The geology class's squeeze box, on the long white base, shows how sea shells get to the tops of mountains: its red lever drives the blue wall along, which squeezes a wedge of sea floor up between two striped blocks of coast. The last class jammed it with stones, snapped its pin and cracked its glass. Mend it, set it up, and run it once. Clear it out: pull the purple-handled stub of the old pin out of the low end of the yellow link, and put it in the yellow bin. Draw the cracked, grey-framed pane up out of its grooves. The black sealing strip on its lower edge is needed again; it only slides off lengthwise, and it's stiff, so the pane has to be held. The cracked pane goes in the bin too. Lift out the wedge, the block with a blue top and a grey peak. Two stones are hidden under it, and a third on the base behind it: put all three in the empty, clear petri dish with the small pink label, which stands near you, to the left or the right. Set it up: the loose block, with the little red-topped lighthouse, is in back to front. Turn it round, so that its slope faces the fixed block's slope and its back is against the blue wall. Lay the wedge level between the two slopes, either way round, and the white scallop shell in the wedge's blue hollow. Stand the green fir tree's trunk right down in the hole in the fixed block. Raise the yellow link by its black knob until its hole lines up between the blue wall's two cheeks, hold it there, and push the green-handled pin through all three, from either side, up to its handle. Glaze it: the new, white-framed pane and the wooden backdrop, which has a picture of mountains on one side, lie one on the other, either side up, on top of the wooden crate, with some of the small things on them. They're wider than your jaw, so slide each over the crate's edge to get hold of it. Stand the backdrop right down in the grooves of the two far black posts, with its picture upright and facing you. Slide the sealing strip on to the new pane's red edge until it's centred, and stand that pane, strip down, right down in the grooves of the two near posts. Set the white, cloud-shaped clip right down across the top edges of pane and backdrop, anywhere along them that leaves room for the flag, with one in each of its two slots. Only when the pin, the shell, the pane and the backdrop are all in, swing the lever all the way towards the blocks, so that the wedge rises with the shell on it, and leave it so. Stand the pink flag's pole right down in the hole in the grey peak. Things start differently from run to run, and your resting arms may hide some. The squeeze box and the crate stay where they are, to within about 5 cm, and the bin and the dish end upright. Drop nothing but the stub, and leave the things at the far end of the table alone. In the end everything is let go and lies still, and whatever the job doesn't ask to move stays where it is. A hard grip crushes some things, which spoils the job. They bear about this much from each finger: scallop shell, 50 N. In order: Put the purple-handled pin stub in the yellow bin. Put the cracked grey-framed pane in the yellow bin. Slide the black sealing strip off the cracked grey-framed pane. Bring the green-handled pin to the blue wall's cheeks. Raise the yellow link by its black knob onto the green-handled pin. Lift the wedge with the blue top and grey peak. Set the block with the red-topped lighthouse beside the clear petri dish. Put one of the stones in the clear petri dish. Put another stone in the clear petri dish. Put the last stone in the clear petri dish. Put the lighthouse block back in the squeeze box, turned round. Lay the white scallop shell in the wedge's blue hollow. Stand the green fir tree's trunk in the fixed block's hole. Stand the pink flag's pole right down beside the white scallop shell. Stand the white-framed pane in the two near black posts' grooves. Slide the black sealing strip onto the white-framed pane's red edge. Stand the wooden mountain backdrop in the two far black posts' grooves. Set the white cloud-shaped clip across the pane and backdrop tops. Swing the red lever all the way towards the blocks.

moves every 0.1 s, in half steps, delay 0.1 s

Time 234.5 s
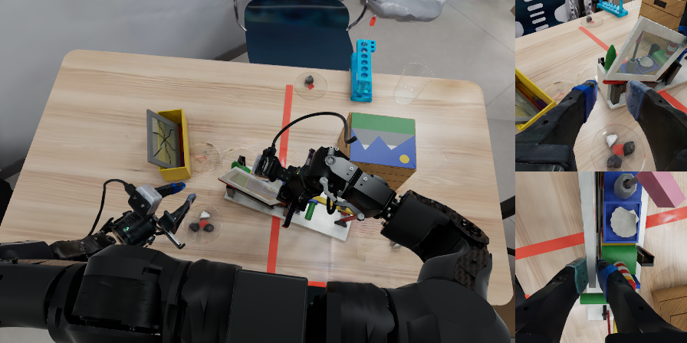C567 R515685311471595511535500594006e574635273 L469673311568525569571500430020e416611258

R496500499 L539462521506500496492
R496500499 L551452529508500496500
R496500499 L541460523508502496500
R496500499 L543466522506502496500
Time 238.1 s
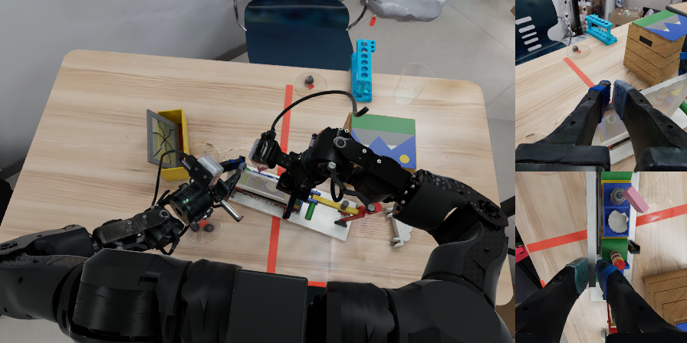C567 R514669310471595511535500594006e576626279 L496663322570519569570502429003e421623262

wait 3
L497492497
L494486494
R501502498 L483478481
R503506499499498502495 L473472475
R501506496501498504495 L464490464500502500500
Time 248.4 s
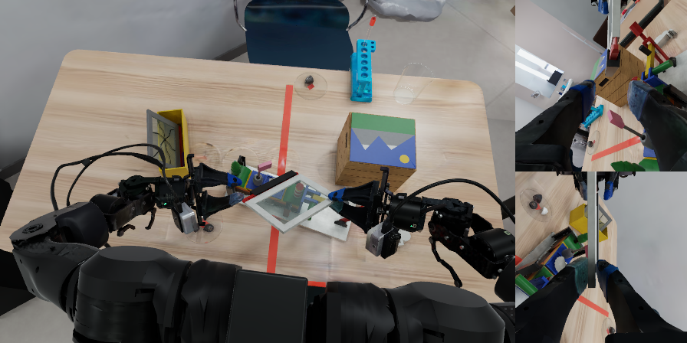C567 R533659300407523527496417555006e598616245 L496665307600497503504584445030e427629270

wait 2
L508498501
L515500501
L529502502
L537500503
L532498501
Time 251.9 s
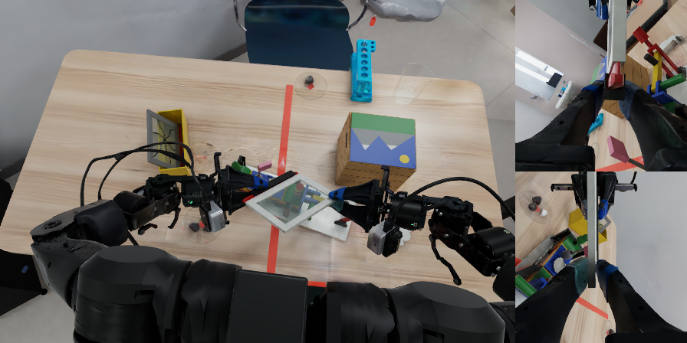C567 R534659300406521526496417555006e598616246 L508664308600496503505583445012e431633273

R508502507
R505500504
R503500503
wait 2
L498498499
hold
L496500499
L494498498
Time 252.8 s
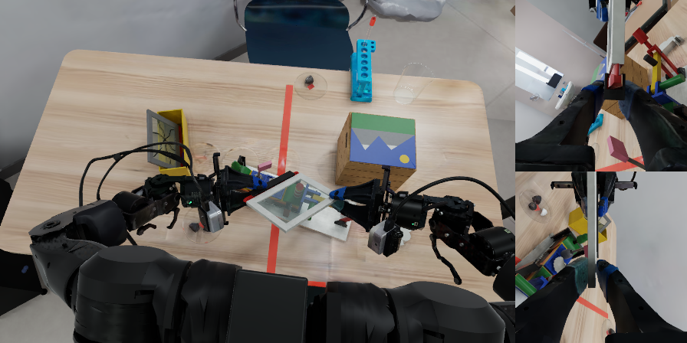C567 R534659300406522526496417555006e598616246 L508664307600496502505583445012e430632272

L496498499
L498498499
L498500499500498500517
L500500500500498500517
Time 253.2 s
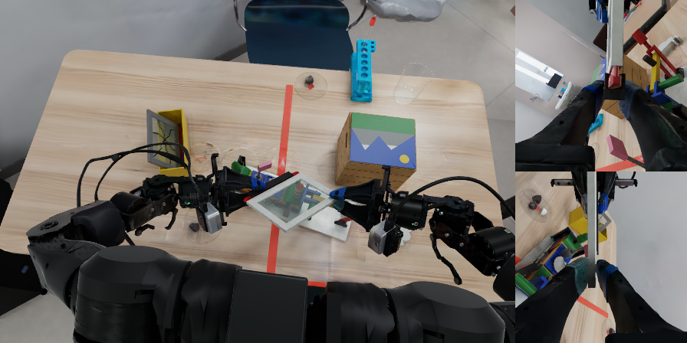C567 R534659300406522526496417555006e598616246 L507664307600496502505583445014e430632272

L502500501500500500512
R496498499
R498498499
hold
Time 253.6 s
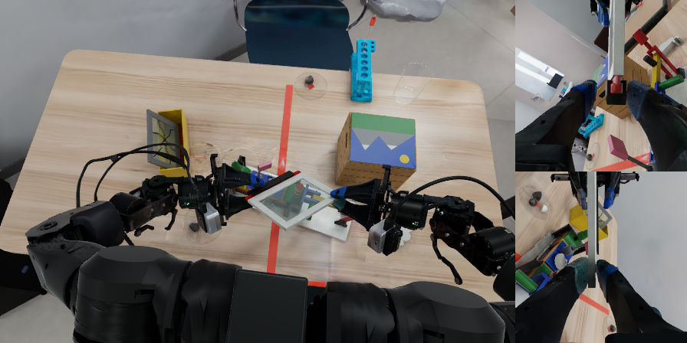C567 R535660301407523527496417556006e598616246 L507664307600495503505583445027e430632272

hold
L487502502
L472504501
L461504503
L459504502
L464504500
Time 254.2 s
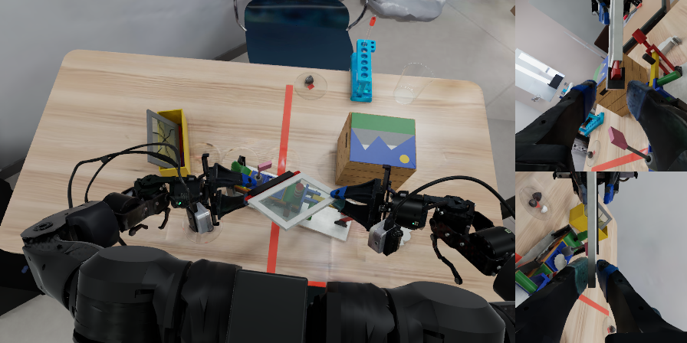C567 R535659301406523527496417556006e598616246 L502664307600495502505583445027e429631271

L472504501
L477504500
L485504501
L485504501
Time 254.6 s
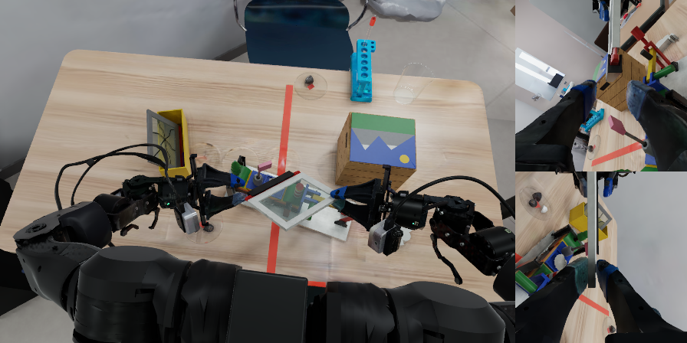C567 R535659301406523527496417556006e598616246 L497664307600495502505583445027e427630271

L483502500
L481502500
L483502500
L487502500
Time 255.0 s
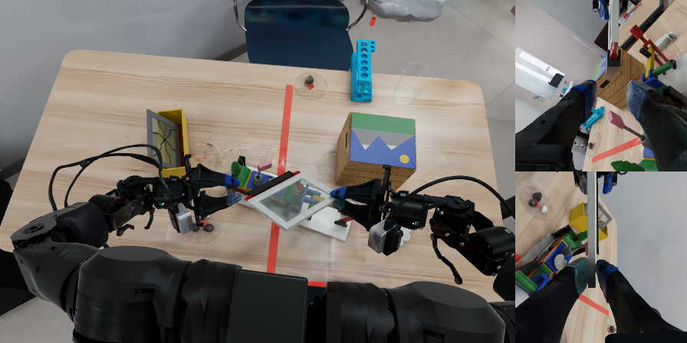C567 R535659301406523527496417556006e598616246 L495664307600495502505583445027e427629270

L491502501
L494502500
L496502501
hold
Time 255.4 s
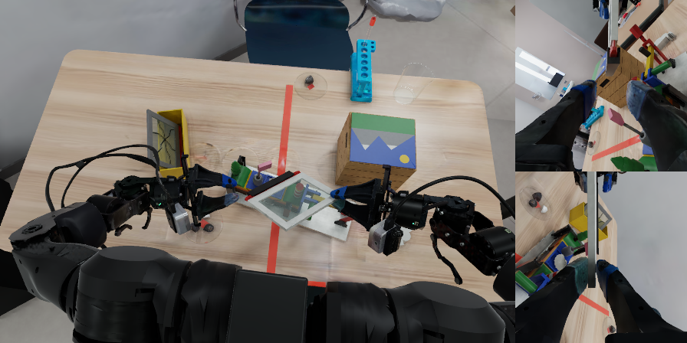C567 R535659301406523527496417556006e598616246 L493664307600495502505583445027e426629270

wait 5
L498502499496496501500
L497504497491492501500
L493510495480486501500
L491514495474482501500
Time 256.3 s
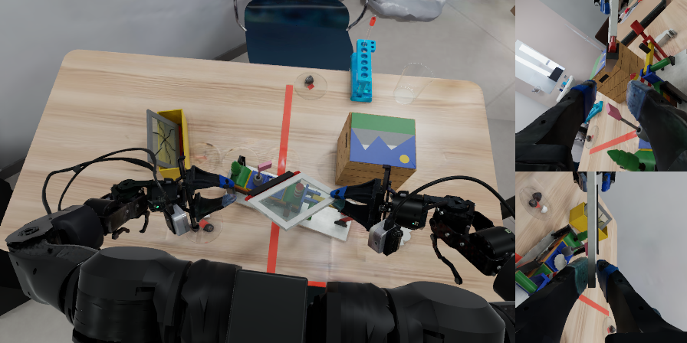C567 R535659301406523527496417556006e598616246 L492665307600496507508581442027e425628269

R496500501496504499495 L488518491469480504500
R491500501492506497495 L487516489467480503500
R482500504482512496495 L487516489468480501500
R476500506476516491495 L487518489468480501500
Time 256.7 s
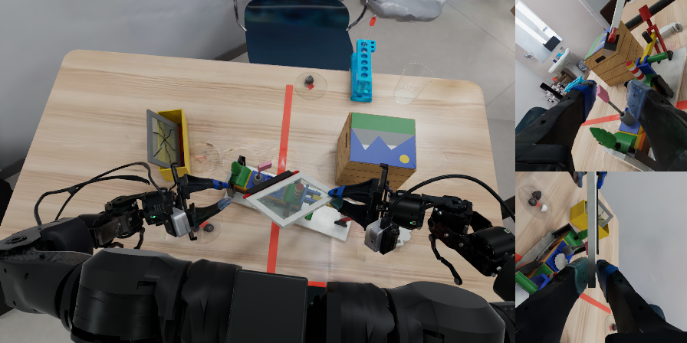C567 R533659302408525529496419559006e598616246 L489668307597500524517567428027e423625265

R471498509472518490495 L487520489466480500500
R469494510472518490495 L488520487466480500500
R465494509474516490495 L488518487467480503500
R463492508474516490495 L488518487467480503500
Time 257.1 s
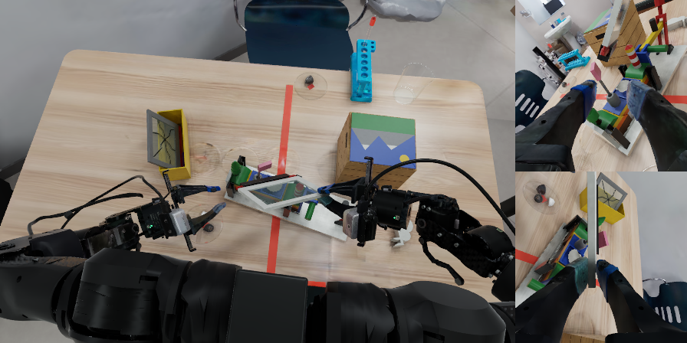C567 R529661303416541534499434575006e598615246 L485671307592508539530550419027e420622262

R462490510474518490495 L488518487468480501500
R464486512476518491495 L488518485466480500500
R464488512476518491495 L488518485466480500500
R465488515476516491495 L490518486468480501500
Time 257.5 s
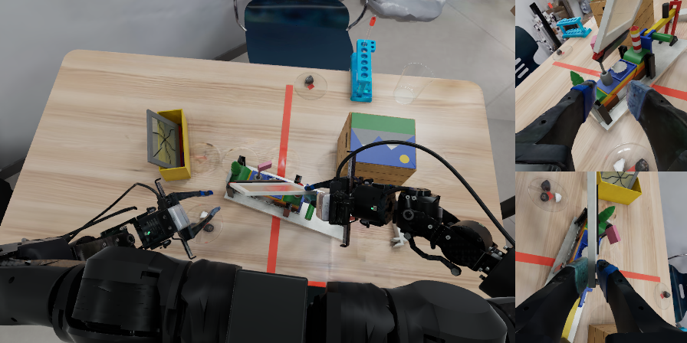C567 R523662305425556535506452588006e597618249 L482675306584519551544531416027e418619259

R465488513476516491495 L490518486468480501500
R469488514476518489495 L490518486466480500500
R476492513476518489495 L490518488468480501500
R482496515476518491495 L490516486470482500500
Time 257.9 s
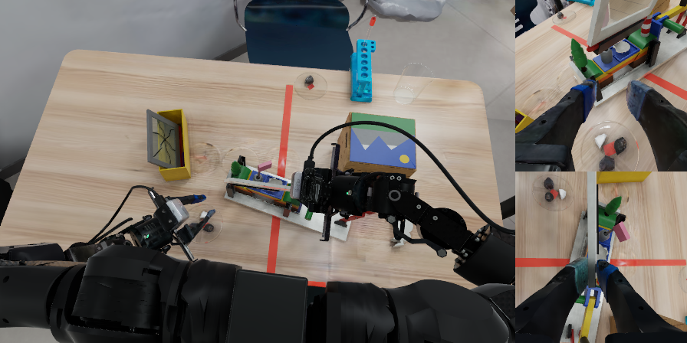C567 R517662307436570531515471595006e593624257 L478679305574533558558513419027e417615258

R491500514474520490495 L494510487478488501500
R496504511472520488495 L497506490485492501500
R497506508474518489495 L503504492492498499500
R496508505474516489495 L505502493
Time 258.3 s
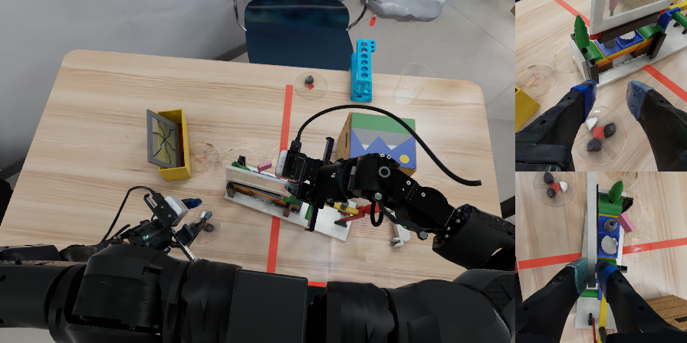C567 R515662309446580525527488596006e588626265 L476680304569541560565503424027e416613258

R497518503480512491495 L504502495
R497522503487508495495 L504500495
R499522496491504497495 L504500495
R498522493 L504502495
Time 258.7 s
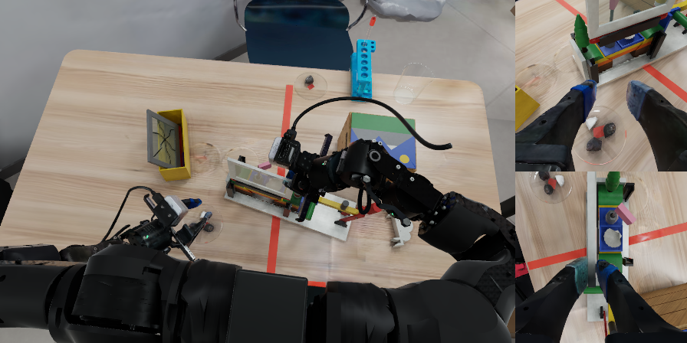C567 R515665311452585521536497593006e584628269 L476680304569541560565502424027e416613258

R497522490 L503502497
R496522492
R496516492
R498516493
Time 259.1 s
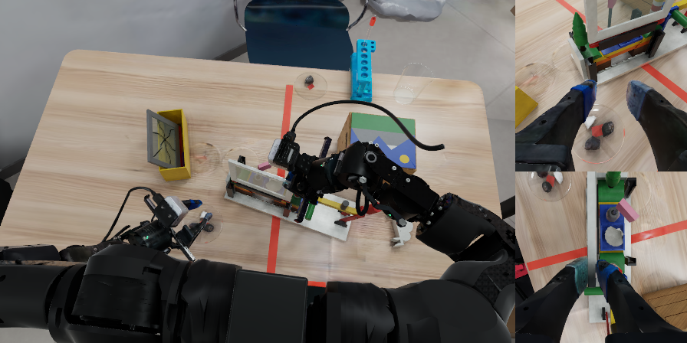C567 R515667311452585520537498593006e584628269 L476681304569542559564502424027e416613258

R496518492
R498516493
R496512492
R496508492
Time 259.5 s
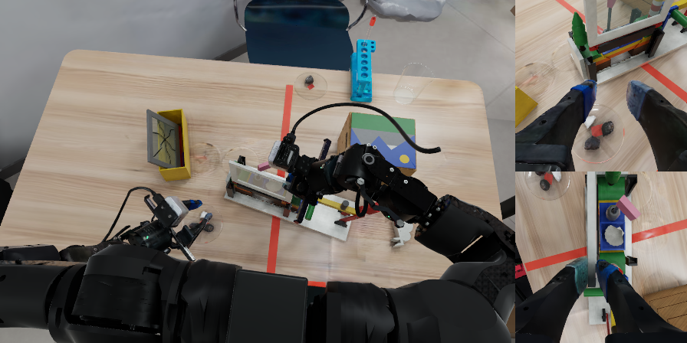C567 R515669311452585520537499593006e584629268 L476681304569542559564502423027e416613258

R496508492
R496506492
R496506492
R498504495
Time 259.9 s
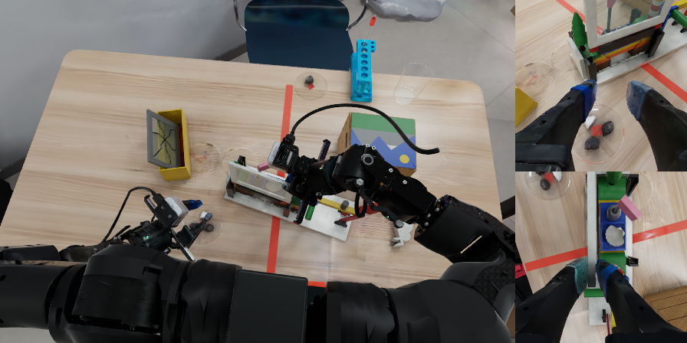C567 R515670311452586520536499593006e584629268 L476681304569542559564502423027e416613258

R499504497
hold
hold
hold
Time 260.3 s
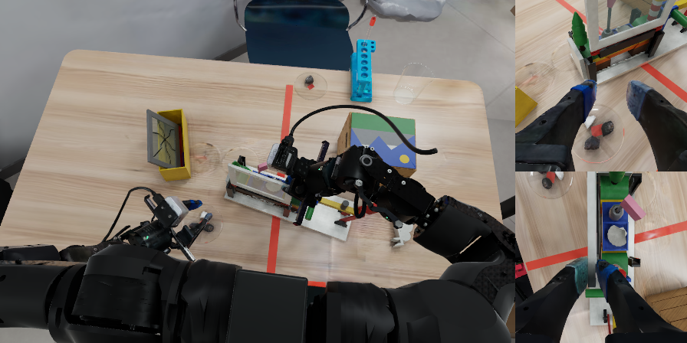C567 R515670310452586519536499593006e583629268 L476681304569542559564502423027e416613258

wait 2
R500502500
R498506499
R499508497
R499510497
R500510500
R500512500
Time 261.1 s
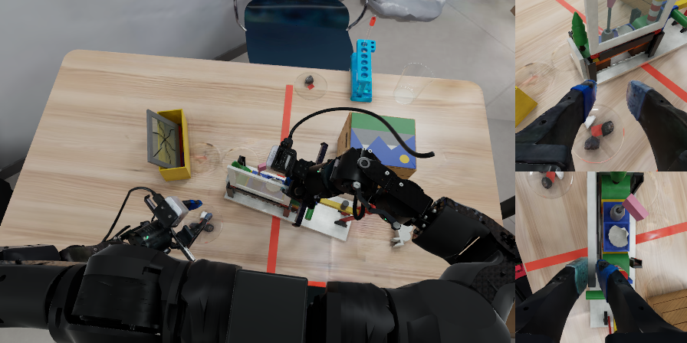C567 R514672310452586519536499593006e583630268 L476681304569542559564502423027e416613258

R500512500
R500512500
R500510500
R501508498
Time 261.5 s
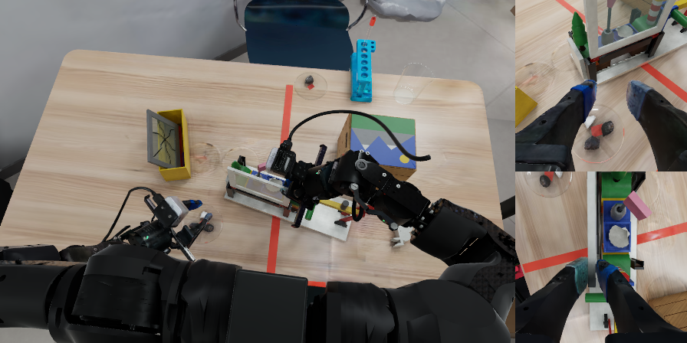C567 R514674310452586519536499593006e583631268 L476681304569542559564502423027e416613258

R501506498
hold
hold
hold
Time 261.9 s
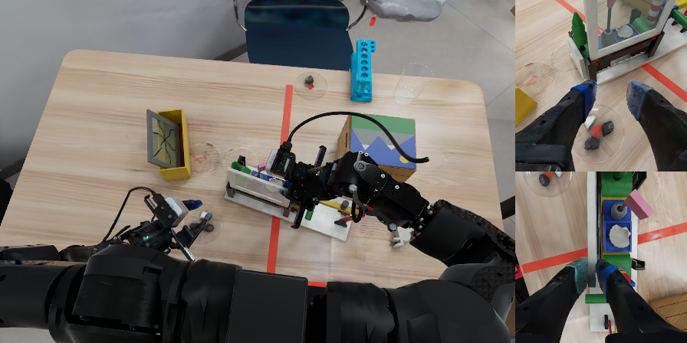C567 R514675310452585519536499593006e583631267 L476681304569542559564502423027e416613258

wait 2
R501504498
R501508498
R501510498
R501514498
R501516498
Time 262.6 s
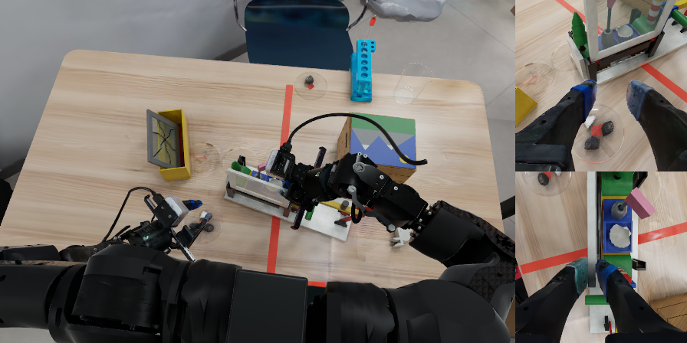C567 R514676310452585520536499593006e582631267 L476681304569542559564502423027e416613258

R501516498
R501516498
R501514498
R501514498
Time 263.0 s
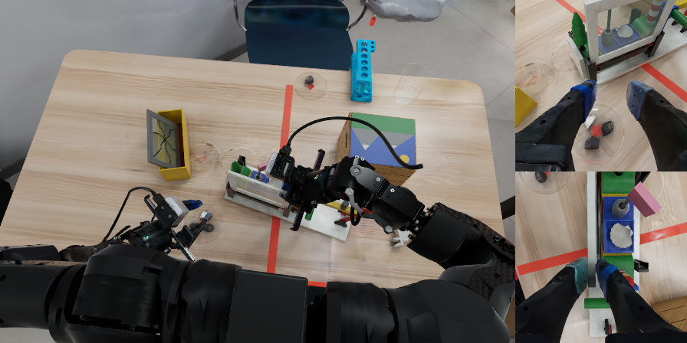C567 R514679310452585520536499593006e582632267 L476681304569542559564502423027e416613258

R501514498
R501514498
R501514498
R501516498
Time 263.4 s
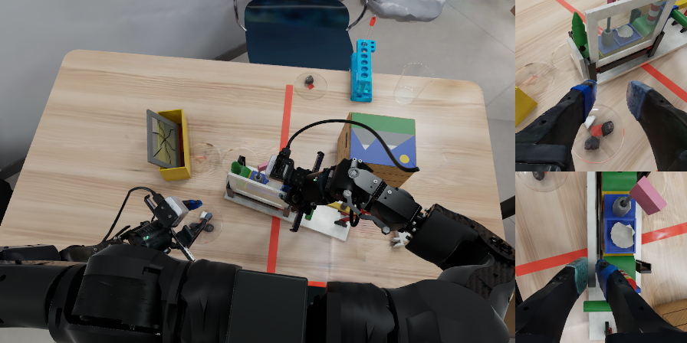C567 R514681310452585520536499593006e582633266 L476681304569542559564502423027e416613258

R501514498e493512491
R501514498e493514491
R499512497
R499508497
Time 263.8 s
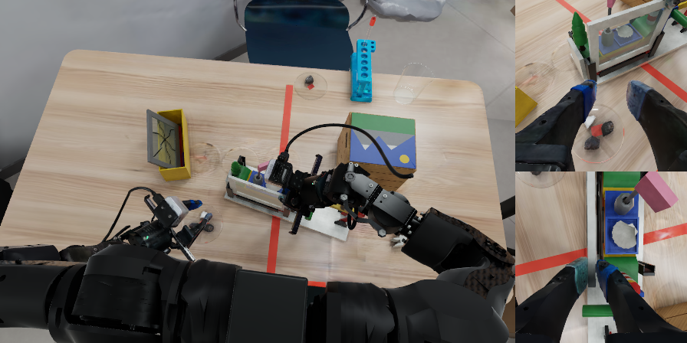C567 R514684310452586520535497594006e581634265 L476681304569542559564502423027e416613258

R499506497
R499506497
R499504497
R500500500500500500495
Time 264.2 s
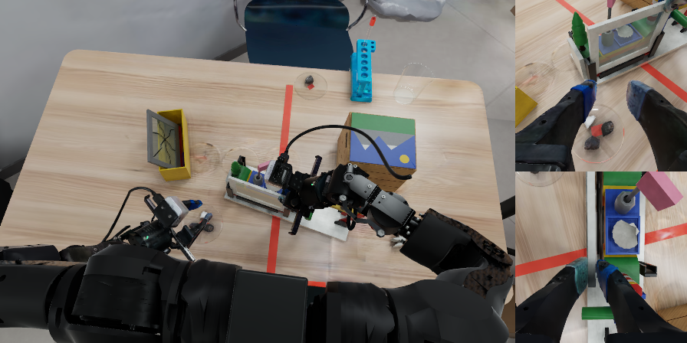C567 R514685310452586520535498594006e580635265 L476681304569542559564502423027e416613258

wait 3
R500500500500500500517
R501500498500500500517
R500500500500500500512
R502498505
R502496505
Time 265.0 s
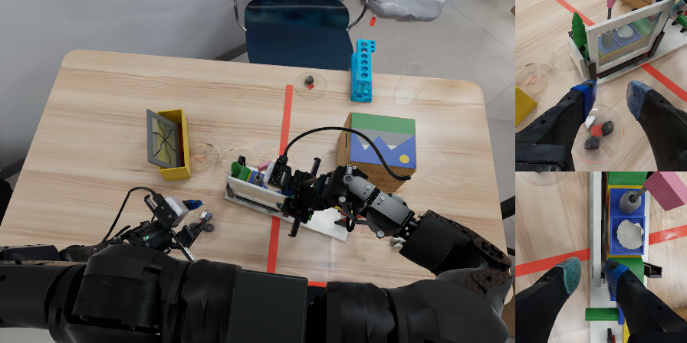C567 R514686309452586519534499594021e580635265 L476681304569542559564502423027e416613258

R502496505
R501498504
R508486503
R514474503500504500500
R523460500503508499500
R530452494503510499500
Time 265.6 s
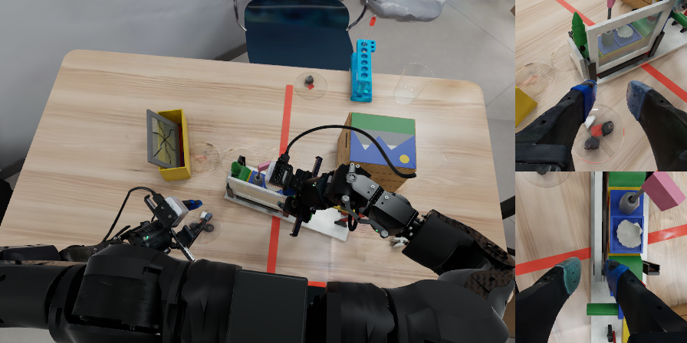C567 R515683308452586519535499594021e581634264 L476681304569542559564502423027e416613258

R529460491498518499486
R526470492498526499486
R522480491498532499493
R521486489496536499500
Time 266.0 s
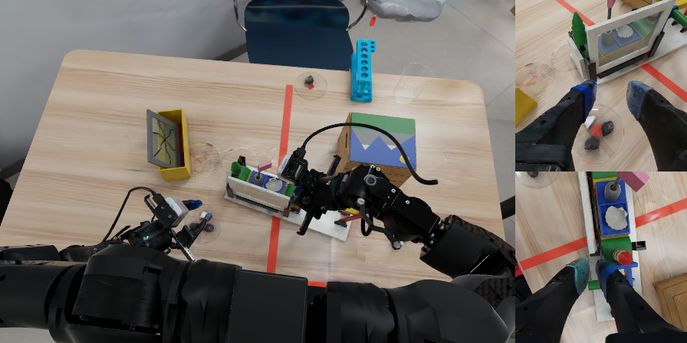C567 R520676307456586526549498587005e586631261 L476681304569542559564502423027e416613258

R520488490496536499500
R522488493496536499500
R524490494496536499500
R522488493498536499500
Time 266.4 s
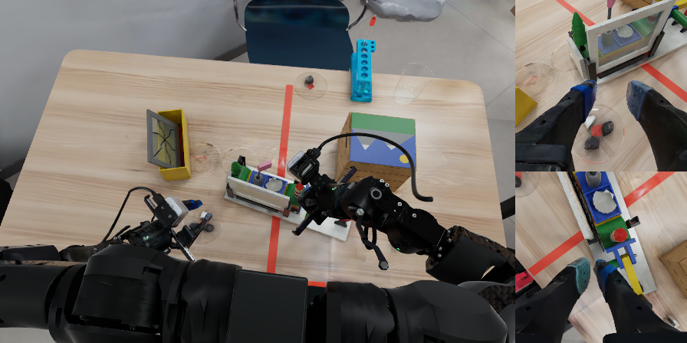C567 R524673306465587534570501571004e587631258 L476681304569542559564502423027e416613258

R522488491496538499500e497510484
R522488491496536499500e494512487
R521490506498536499500
R519490518498536499500
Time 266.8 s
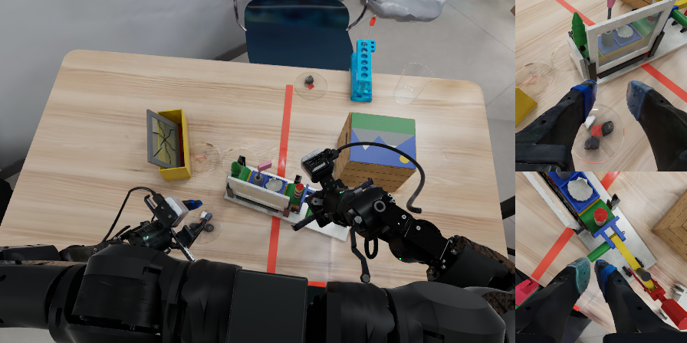C567 R530672305477589540587500550004e587633255 L476681304569542559564502423027e416613258

R525494541497538501500
R532498558497538501500
R537500569496538499500
R535502568496536499500e468516529
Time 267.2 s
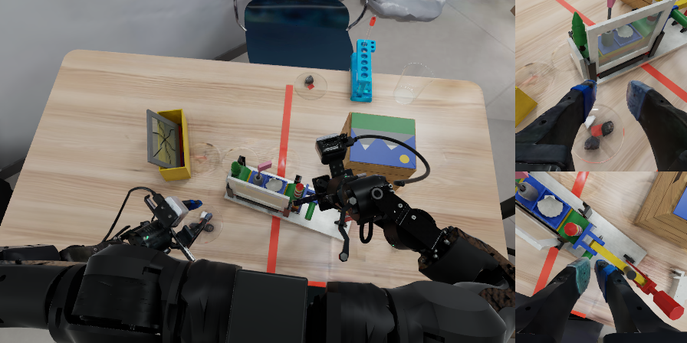C567 R535671313488590542597501526004e584634258 L476681304569542559564502423027e416613258

R523500549500524500500e474516518
R523502547498524499500
R528504553496528499500
R526498552500526500500
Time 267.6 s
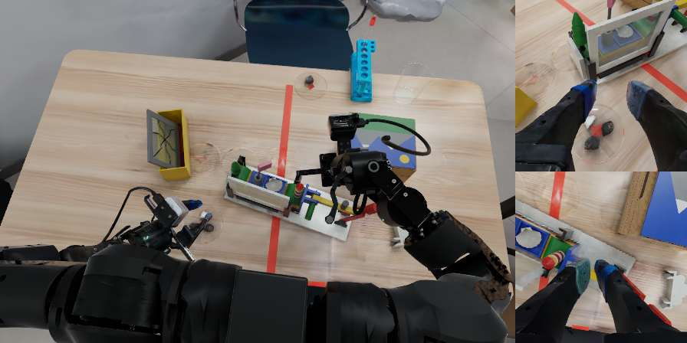C567 R540672323497591541600500508004e579637263 L476681304569542559564502423027e416613258

R522502540500522500500
R519506535498520499500
R518504532500516500500e474510512
R514502526500512500500e476512508
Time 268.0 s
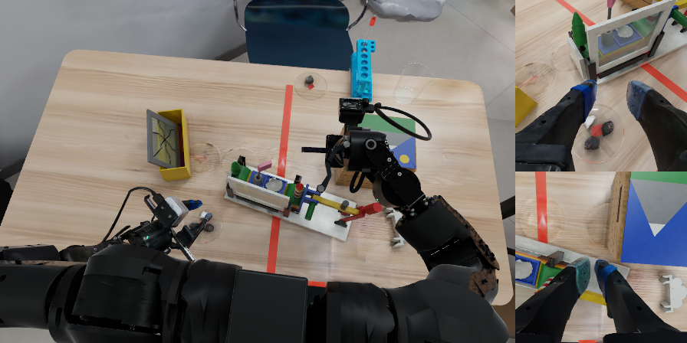C567 R545673332504591541600499493004e576637268 L476681304569542559564502423027e416613258

R508512513497508501500
R505518504497506501500
R505516504
R505514504499504502500
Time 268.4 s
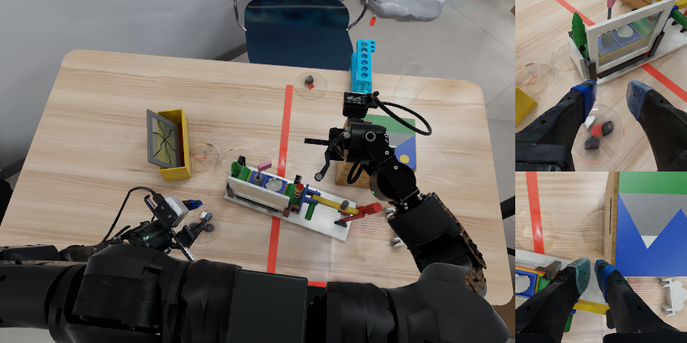C567 R546675334506591540599499488004e573638269 L476681304569542559564502423027e416613258

R503510503
R502512501e483514494
R500514500e482516491
R501512498
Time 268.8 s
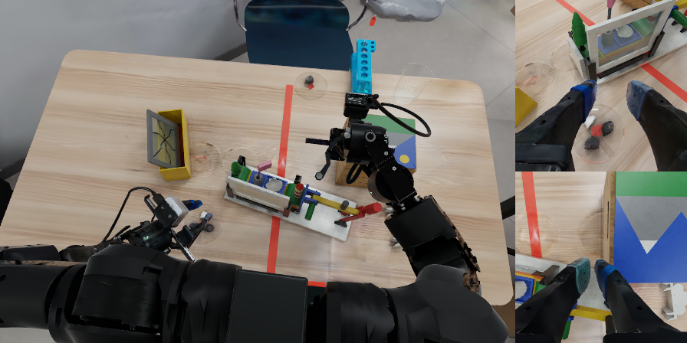C567 R547677335506591540599500487004e571640268 L476681304569542559564502423027e416613258

R503504499
hold
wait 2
R506498502
R508498501501500498500
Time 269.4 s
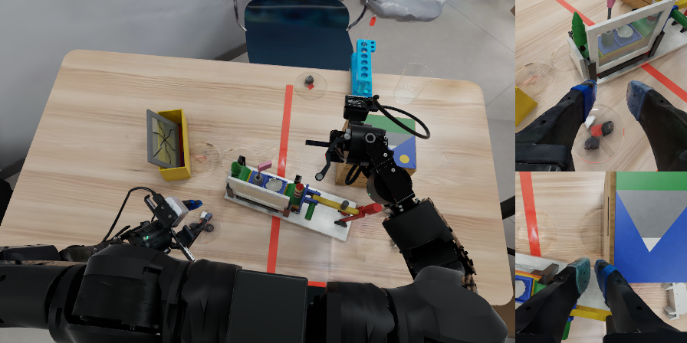C567 R547678335505592540599500487004e571641267 L476681304569542559564502423027e416613258

R513498500
R515500499
R515500499
R514500497e495508492
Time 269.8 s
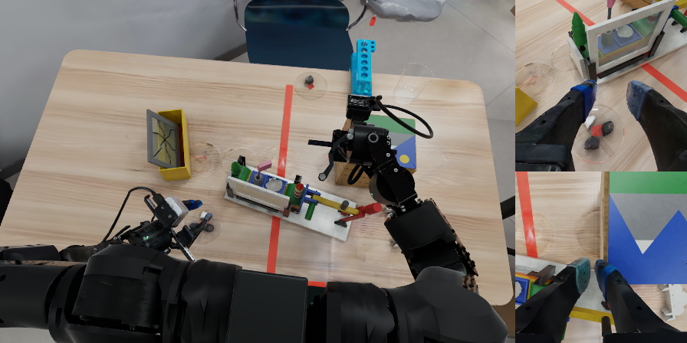C567 R549678335506591540599499487004e571641267 L476681304569542559564502423027e416613258

R514498497e495508492
R512500496
R510500497
R514500497
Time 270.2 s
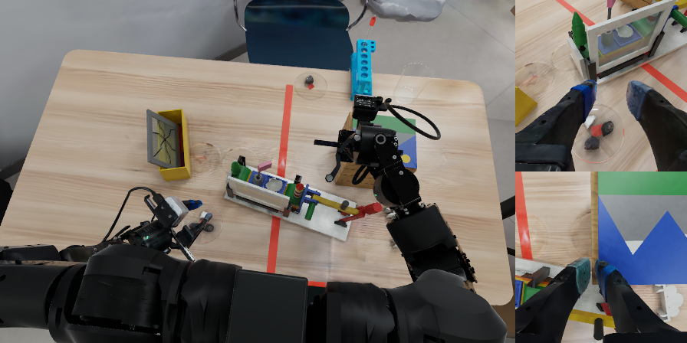C567 R551677335506591541599499487004e571641265 L476681304569542559564502423027e416613258

R516500497
R517500495
R515500495
R515500495
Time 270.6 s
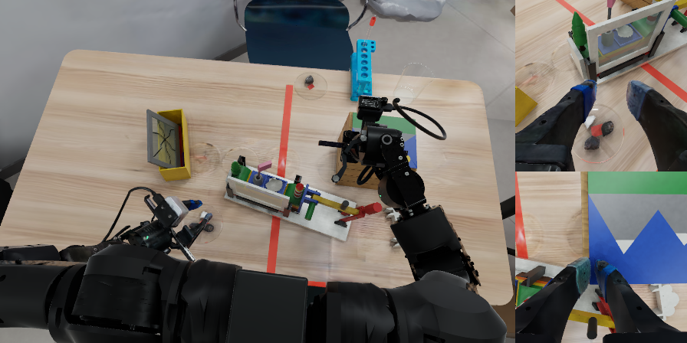C567 R554677334506591541599499487004e572641264 L476681304569542559564502423027e416613258

R515502495
R517502495
R517502495
R517502495
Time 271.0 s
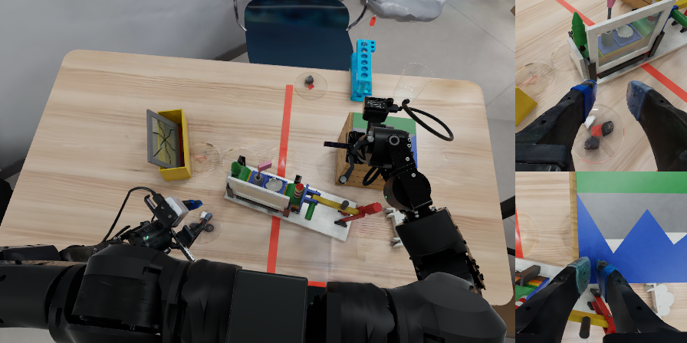C567 R556677334506591541599499487004e573641263 L476681304569542559564502423027e416613258

R517502495
R517502495
R517502495
R517502495
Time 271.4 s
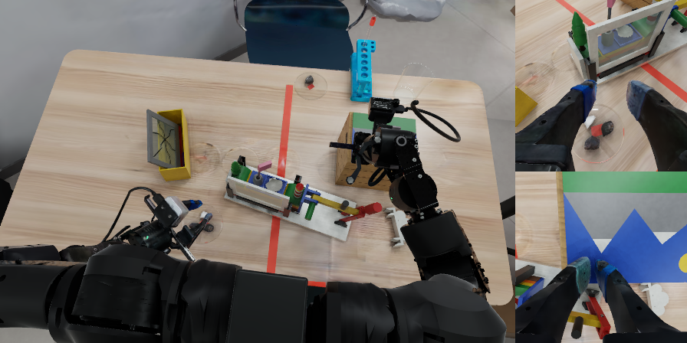C567 R559677333506591541599499487004e575641262 L476681304569542559564502423027e416613258

R515502495
R512502496
R510502497
R508500496
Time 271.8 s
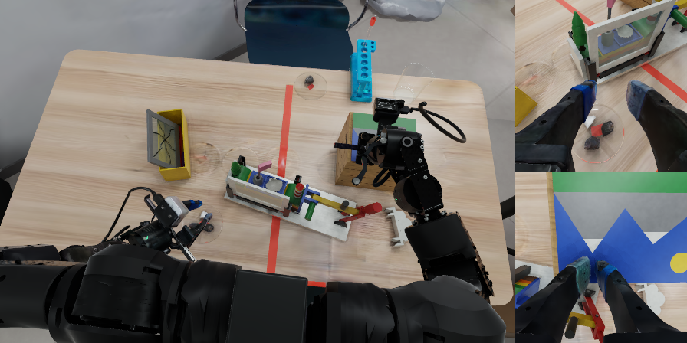C567 R561677333506591541599499487004e576640261 L476681304569542559564502423027e416613258

R505502498
R503502497
hold
hold
hold
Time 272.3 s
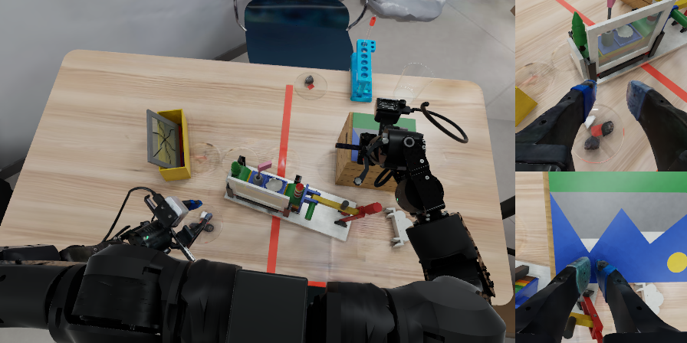C567 R562677333506591541599499487004e576640261 L476681304569542559564502423027e416613258

hold
hold
R502494501499502497540
R504488501501502498540
R497484501501500498540
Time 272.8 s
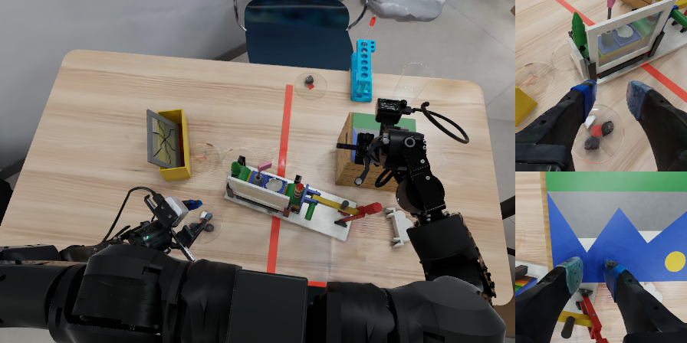C567 R562677333507591540599499486027e576640261 L476681304569542559564502423027e416613258

R497482503501500496540
R499484504503500492540
R499488504503498491525
R493494502502498490509
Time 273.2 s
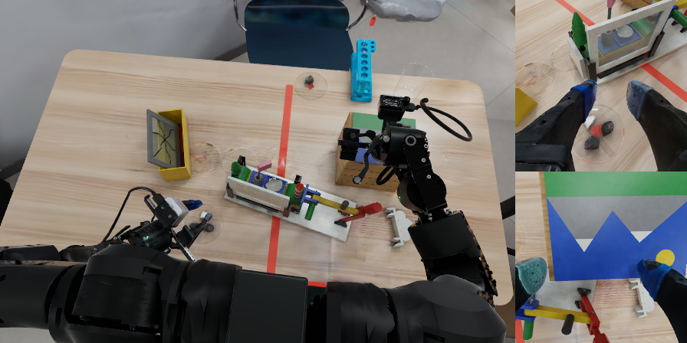C567 R563674333509591541599497485084e577639262 L476681304569542559564502423027e416613258

R489496500500496489500
R489496500502496490500
R491496501502496490500
R490502498501496492500
